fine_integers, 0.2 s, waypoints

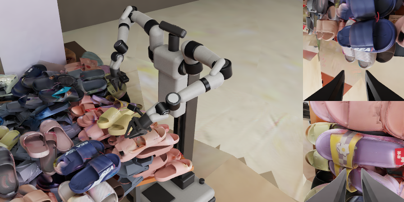R 283 -186 307, -1 16 -99, 100 -6 -2, 21. L 555 265 391, 61 -38 -70, -78 -14 -61, 29. Base. Camera 1250 1217 1382, -54 -62 -56, -75 66 0
28291,-18647,30696,-21933,-20670,-1469,2051,55473,26543,39120,-19359,19348,-11290,2893,0,0,0

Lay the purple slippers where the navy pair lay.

27063,-19061,29575,-22017,-20735,-1573,2084,55471,26541,39109,-19327,19345,-11308,2976,-15,3,4
